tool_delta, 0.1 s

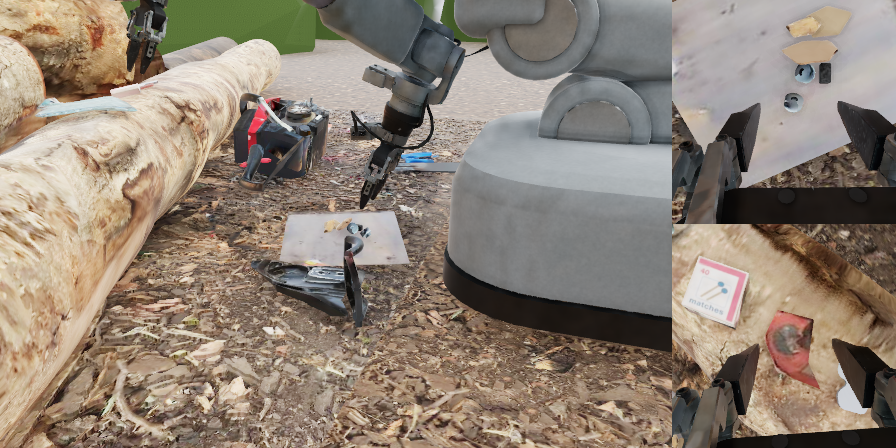R -393 112 1224, -27 94 -23, -66 -1 75, 59. L 63 347 1105, -32 94 13, 38 0 92, 60. Camera 444, 0 34 94, 100 0 0

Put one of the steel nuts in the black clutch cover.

R472488460497508506505 L500500500500500500501
